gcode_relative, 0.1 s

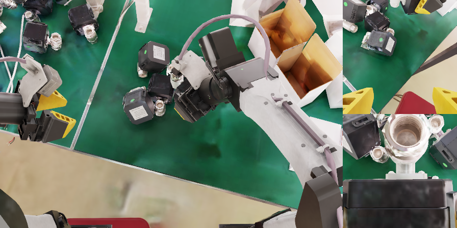R 313 -66 133, 25 33 -91, 72 -69 -5, 66. L 245 202 213, 18 -77 -62, -83 -46 33, 59. Camera -11 4 864, 36 -2 -93, -1 -100 2

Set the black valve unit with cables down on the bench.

T1 G91 G1 X-2.5 Y9.1 Z3.6 A1.6 B-1.9 C7.7 S50.1
T2 G91 G1 X2.2 Y-12.1 Z-0.9 A-1.4 B-11.2 C-2.7 S58.2
